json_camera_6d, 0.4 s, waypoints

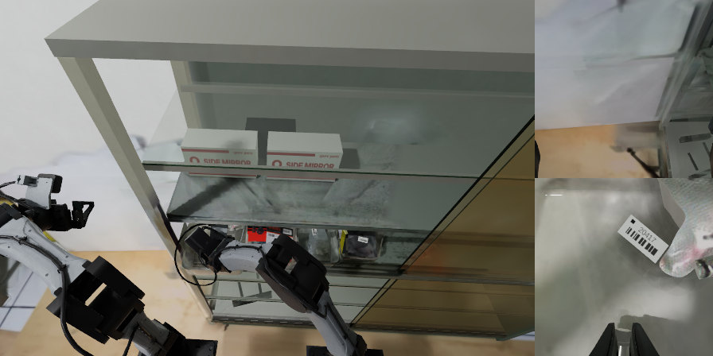R -160 218 952, -8 -5 100, 100 -5 8, 10. L -512 68 712, 2 -26 97, 100 5 -1, 98. Camera 877, 1 -66 -75
{"right": {"position": [-0.160, 0.218, 0.952], "rotation": [-0.048, -0.997, -0.059, 0.996, -0.053, 0.078], "gripper": 0.010}, "left": {"position": [-0.512, 0.068, 0.712], "rotation": [0.045, -0.965, -0.260, 0.999, 0.050, -0.012], "gripper": 0.098}}

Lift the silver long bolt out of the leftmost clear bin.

{"right": {"position": [-0.157, 0.200, 0.952], "rotation": [-0.055, -0.989, -0.140, 0.993, -0.068, 0.093], "gripper": 0.030}, "left": {"position": [-0.512, 0.068, 0.712], "rotation": [0.045, -0.964, -0.260, 0.999, 0.050, -0.012], "gripper": 0.098}}
